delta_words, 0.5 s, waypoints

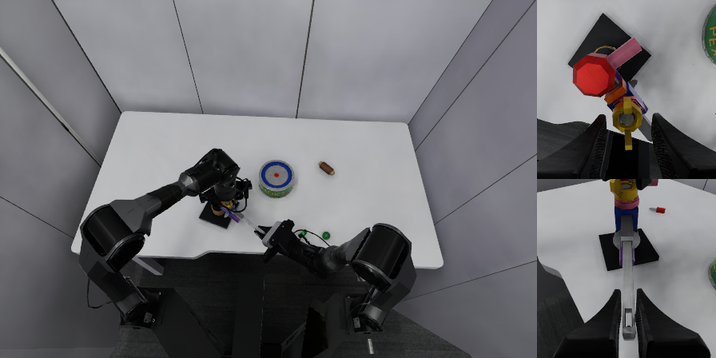R -6 848 298, -72 45 53, 59 -1 81, 9. L -103 780 368, -4 100 7, 94 2 33, 36. Camera 936, 2 87 49, 100 -2 0

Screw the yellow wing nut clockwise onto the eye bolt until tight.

R close 9 L left 2 down 12 away 1 tipnear 1 tipleft 2 close 1
